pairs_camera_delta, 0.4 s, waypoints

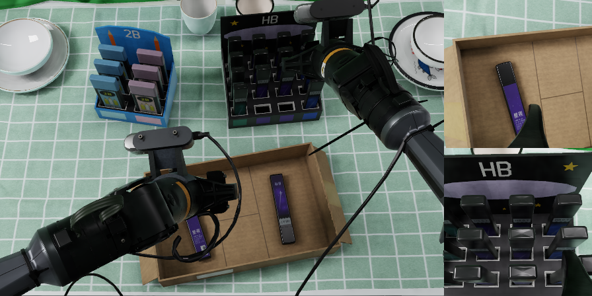R 159 -155 808, -6 -32 95, 99 -10 2, 22. L -38 61 709, 20 -1 98, 97 -11 -20, 61. Camera 851, -1 -39 -92

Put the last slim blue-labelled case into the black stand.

R: position x=+0 y=+4 z=+10 rotation rx=+0.0 ry=-0.2 rz=-0.1 grip=-22 | L: position x=+0 y=+0 z=+0 grip=+1
